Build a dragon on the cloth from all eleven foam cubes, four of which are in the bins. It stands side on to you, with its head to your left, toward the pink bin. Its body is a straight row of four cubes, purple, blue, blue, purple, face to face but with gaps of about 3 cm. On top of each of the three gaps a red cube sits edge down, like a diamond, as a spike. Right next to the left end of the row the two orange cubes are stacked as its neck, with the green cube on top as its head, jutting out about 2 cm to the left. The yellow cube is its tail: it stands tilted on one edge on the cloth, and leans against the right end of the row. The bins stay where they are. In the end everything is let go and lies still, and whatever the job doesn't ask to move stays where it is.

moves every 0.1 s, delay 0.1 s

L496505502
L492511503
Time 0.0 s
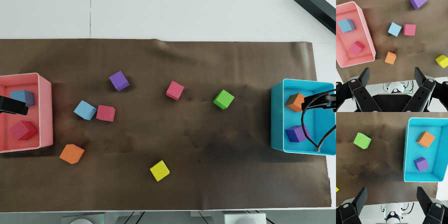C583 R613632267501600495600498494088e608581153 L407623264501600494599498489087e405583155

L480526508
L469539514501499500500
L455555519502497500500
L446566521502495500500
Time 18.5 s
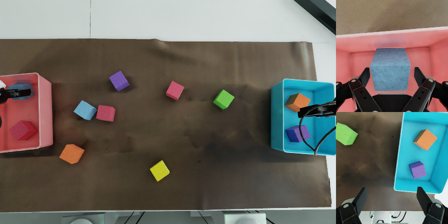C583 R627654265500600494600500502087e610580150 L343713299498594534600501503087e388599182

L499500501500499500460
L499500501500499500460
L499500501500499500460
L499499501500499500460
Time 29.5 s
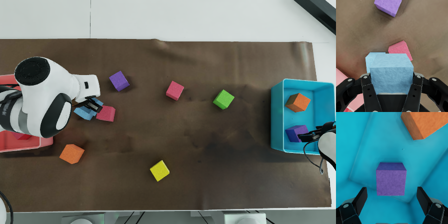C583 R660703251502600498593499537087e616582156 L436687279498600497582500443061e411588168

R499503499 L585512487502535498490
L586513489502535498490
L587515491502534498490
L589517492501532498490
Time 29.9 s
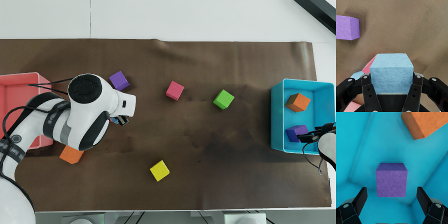C583 R660704251500600500593500536087e616582156 L462689271497600498558500419061e416589167

L591517494501531497490
L593518497501529497490
L595519498501527497490
L596523499500524497490
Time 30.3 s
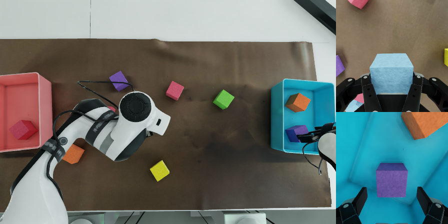C583 R660704251500600500593500536087e616582156 L487693264497600500532501405061e423592171

L597526499500522497490
L591533499499518497490
L585538500498514497490
L566541503498510497490
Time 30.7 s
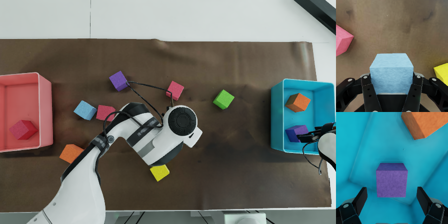C583 R660704251500600500593500536087e616582156 L514700258497600502512502401061e433599177

L550541507498506498490
L532535510499503498490
L522529512
L515518512500499497490
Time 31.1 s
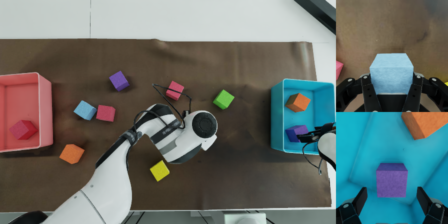C583 R660704251500600500593500536087e616582156 L527711256497600500504500400061e441608183

L511509511500499497490
L510504510500499497490
L509502510501499497490
L509503509501499497490
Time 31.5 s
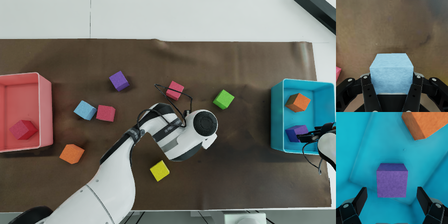C583 R660704251500600500593500537087e616582156 L528714257497600500504500400061e442610185

L508503509
L507504508
L506504506
L504503504
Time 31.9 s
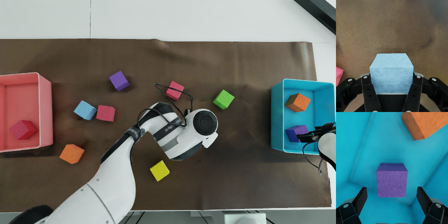C583 R660704251500600500593500537087e616582155 L529714259498600501505501400061e442611185

L502502502
hold
hold
L499498499
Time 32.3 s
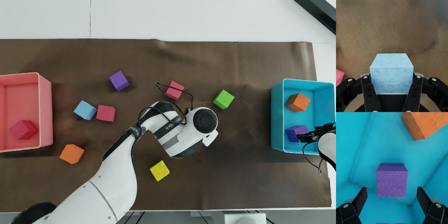C583 R660704251500600500593500537087e616582155 L530715260499600501505501400061e443613186

L499498498
L499498498
L499498498
L498498498
L498499499
L497499499
R500504499 L497501499
R500508499 L498503498
R501519499 L498508498
R501529499 L498513497
R503535501 L498516497
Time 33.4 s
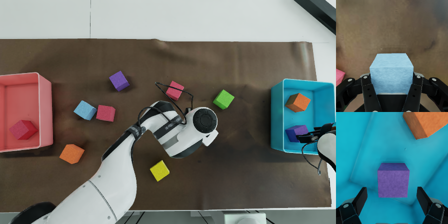C583 R660705250500600500593500536087e616582156 L530715260499600501505501400061e443613186

R504538502 L499518498
R504532503 L500516499
R505525504 L500513500
R504516505 L500510501
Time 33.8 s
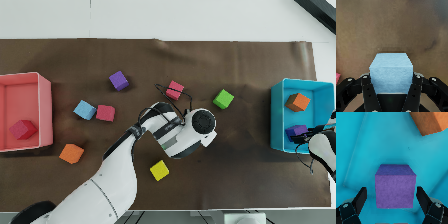C583 R659713249500600500593501536087e616583159 L530719259499600500505500400061e443613186

R504510505 L500507501
R504507505 L500506501
R504506504 L500506501
R504506504 L500505501
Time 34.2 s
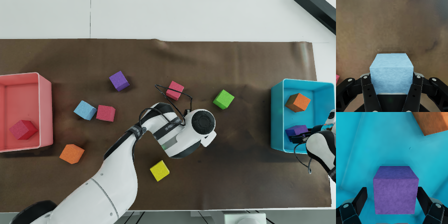C583 R660715249500600500593500536087e617584161 L530719259499600500505500400061e443613187

R504506504 L500504501
R503505503 L500502501
R502503502
R502501502
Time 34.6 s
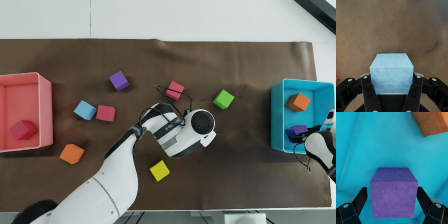C583 R660717250500600500593500536087e617584162 L530721259500600500505500400061e443614187

R502499502
R501498502
R501498502
R500498501
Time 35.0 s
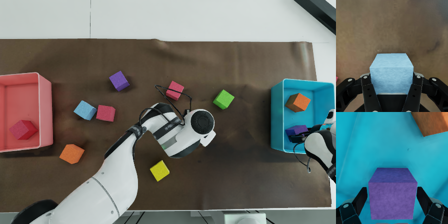C583 R660717250500600500593500537087e617584163 L530721259499600500505500400061e443614187

hold
hold
hold
hold
R500500499499501500460 L500499500500500500526
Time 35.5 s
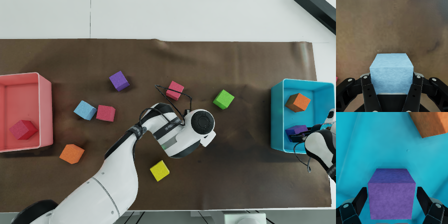C583 R661717251501600501593499537087e617584163 L530721259499600500505501400061e443614187

R500500499499501500460 L500499500500500500526
R500500499499501500460 L500499500500500500526
R500500499499501500460 L500499500500500500522
R500500499499501500460 L500499500500500500508
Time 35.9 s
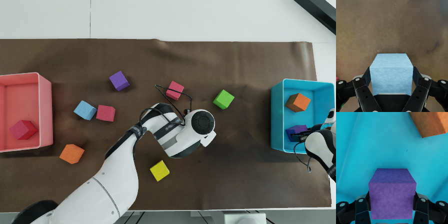C583 R661717250500600500593500537061e617584163 L530721259499600501505501400083e443614187

R500500500499501500460
R500500500500501500460
hold
hold
